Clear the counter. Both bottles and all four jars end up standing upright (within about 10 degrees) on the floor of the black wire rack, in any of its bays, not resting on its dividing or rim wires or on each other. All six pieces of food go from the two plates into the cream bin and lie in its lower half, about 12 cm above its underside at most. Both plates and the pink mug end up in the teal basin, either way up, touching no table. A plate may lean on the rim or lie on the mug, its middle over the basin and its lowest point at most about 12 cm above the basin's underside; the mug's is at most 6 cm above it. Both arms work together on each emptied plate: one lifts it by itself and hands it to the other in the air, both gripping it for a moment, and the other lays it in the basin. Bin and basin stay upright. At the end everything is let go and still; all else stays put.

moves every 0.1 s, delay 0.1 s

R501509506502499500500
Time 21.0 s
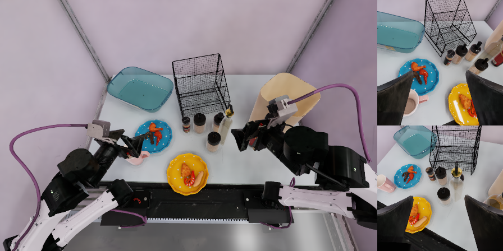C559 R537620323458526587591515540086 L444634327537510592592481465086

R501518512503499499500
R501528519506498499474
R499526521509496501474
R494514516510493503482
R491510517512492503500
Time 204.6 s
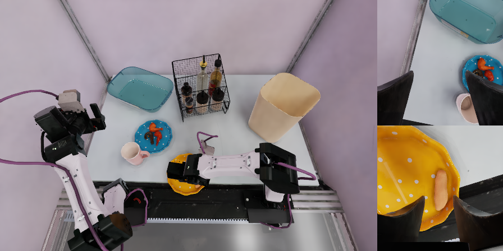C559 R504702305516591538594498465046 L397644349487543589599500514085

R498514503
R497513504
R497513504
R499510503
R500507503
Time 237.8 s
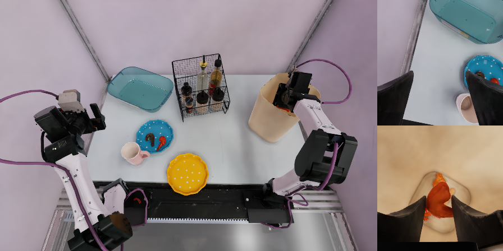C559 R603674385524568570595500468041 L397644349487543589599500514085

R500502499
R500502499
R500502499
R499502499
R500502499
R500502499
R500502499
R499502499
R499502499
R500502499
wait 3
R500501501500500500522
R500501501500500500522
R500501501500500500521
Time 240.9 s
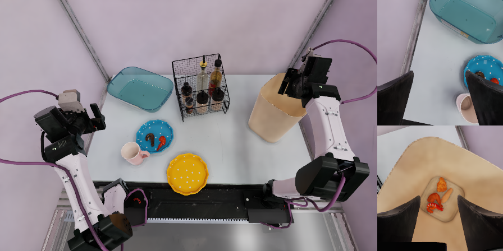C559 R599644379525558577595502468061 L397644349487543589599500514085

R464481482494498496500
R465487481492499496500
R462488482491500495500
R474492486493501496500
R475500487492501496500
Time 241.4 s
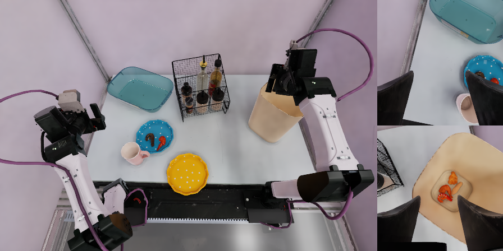C559 R579634375520560577597497477061 L397644349487543589599500514085

R475506487492501496500
R468506486493500496500
R472502490495500497500
R474503490498501498488
R475506491499501499488
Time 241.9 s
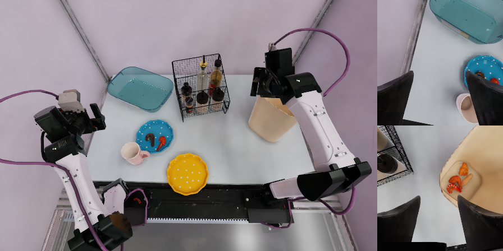C559 R567637371517566573598494483060 L397644349487543589599500514085

R468509491500500499492
R474510492
R475515492500500499500
R476518494501500499500
R468521494502499500500
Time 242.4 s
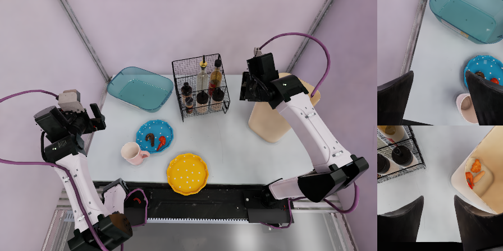C559 R555640369513567573599496487050 L397644349487543589599500514085

R474513496504499500500
R474510499507500502500
R474511500508500503500
R467515498509499503500
R475508498509499503500
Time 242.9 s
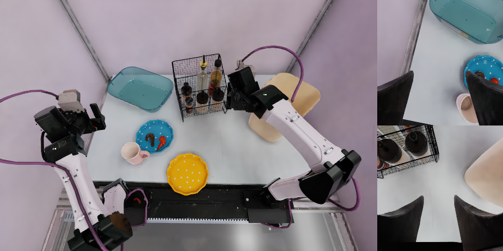C559 R541649366507567574600497493050 L397644349487543589599500514085

R475505500510500504500
R475505501510500504500
R468509499510499505500
R474507499508499503500
R474509500507500503500
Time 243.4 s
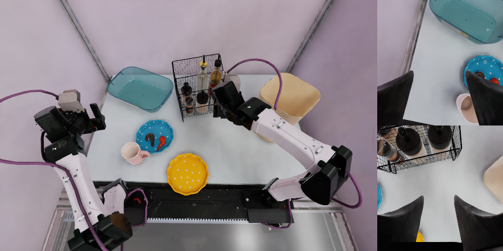C559 R529656363499564577600502500050 L397644349487543589599500514085

R472511502507500503500
R466519500505499502500
R473520499503499500500
R473519500502499500500
R472518500503499500500
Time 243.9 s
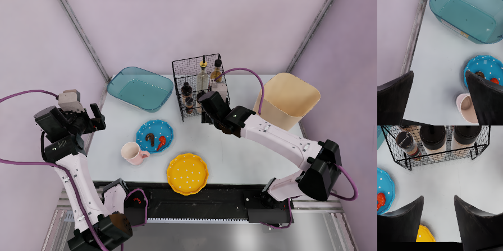C559 R516662362492561579600506506050 L397644349487543589599500514085

R466520499502498500500
R473518499
R473518499500499498500
R471514499500499499500
R463515499500498499500
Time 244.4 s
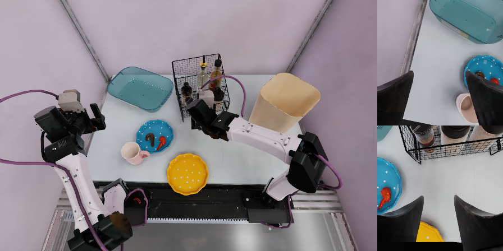C559 R505670360488564576599506511050 L397644349487543589599500514085

R469508500
R469508500500498500500
R468507499498498499500
R460510499496497499500
R469511496496497497500
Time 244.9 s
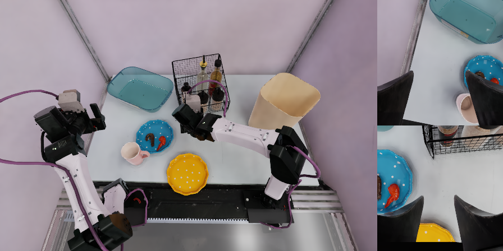C559 R492676360485566573599505515050 L397644349487543589599500514085

R471517491493496495500
R472518489491495494500
R464518490490494494500
R472517489491495495500
R474521486490495493500
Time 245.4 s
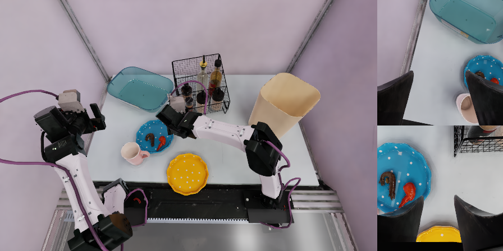C559 R478682359483572567598504520050 L397644349487543589599500514085

R475521486490495493500
R471518488490495494500
R478517488491495494500
R485516486491495493500
R489513487493496493500
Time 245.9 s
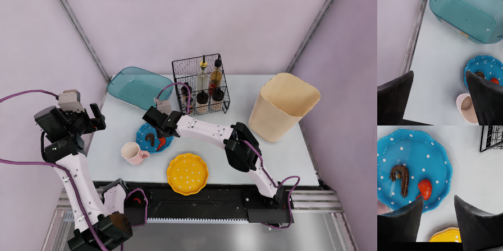C559 R466689357483579559597503525050 L397644349487543589599500514085

R488510489494497494500
R490510489494497495500
R493511489495497495500
R498509490496498495500
R498507491496498495500
